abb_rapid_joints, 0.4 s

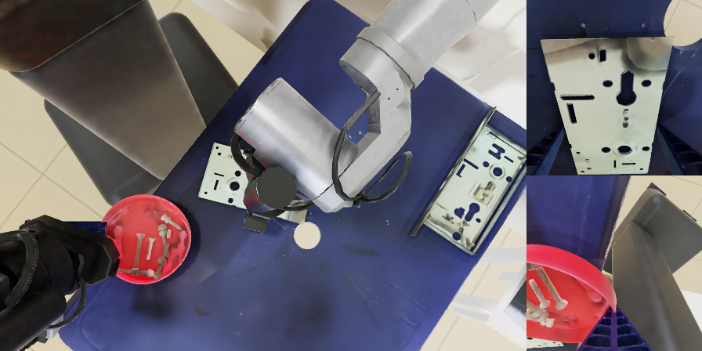R joints -4 -40 27 -123 -50 93 7, 149 -157 52, -15 21 -96, -82 -57 0, 1. L joints -51 38 -76 -102 58 72 -26, 224 67 14, -9 -7 -99, 63 -78 0, 90. Camera 314 7 694, -14 10 -99, 58 81 0
T_ROB_R: MoveAbsJ [-4.0,-40.2,27.4,-123.2,-49.7,92.6,7.3], vmax, fine, tool0;
T_ROB_R: g_MoveTo 1.4;
T_ROB_L: MoveAbsJ [-51.3,38.3,-75.7,-101.9,57.7,71.7,-25.6], vmax, fine, tool0;
T_ROB_L: g_MoveTo 89.9;

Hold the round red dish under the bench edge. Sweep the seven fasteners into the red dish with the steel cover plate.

T_ROB_R: MoveAbsJ [-11.4,-38.6,28.6,-114.5,-51.5,91.8,5.7], vmax, fine, tool0;
T_ROB_R: g_MoveTo 0.0;
T_ROB_L: g_MoveTo 48.8;
